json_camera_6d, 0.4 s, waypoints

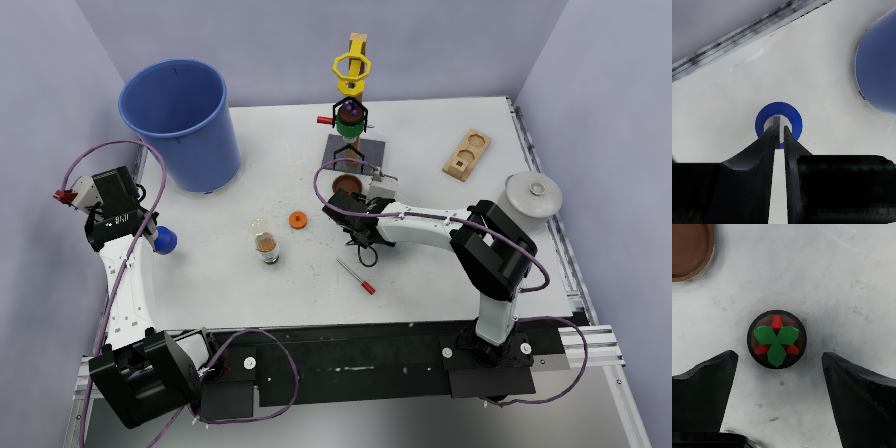R 95 6 1025, 24 -24 94, 95 28 -17, 78. L -427 6 874, -56 -7 82, 46 -85 24, 6. Camera 957, 0 -47 -88
{"right": {"position": [0.095, 0.006, 1.025], "rotation": [0.217, -0.930, -0.296, 0.946, 0.275, -0.170], "gripper": 0.078}, "left": {"position": [-0.427, 0.006, 0.874], "rotation": [-0.686, -0.517, -0.511, 0.462, -0.853, 0.242], "gripper": 0.006}}

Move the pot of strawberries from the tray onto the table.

{"right": {"position": [0.077, -0.008, 0.965], "rotation": [0.304, -0.889, -0.341, 0.940, 0.338, -0.044], "gripper": 0.078}, "left": {"position": [-0.361, -0.037, 0.834], "rotation": [-0.835, -0.394, -0.384, 0.448, -0.892, -0.059], "gripper": 0.000}}
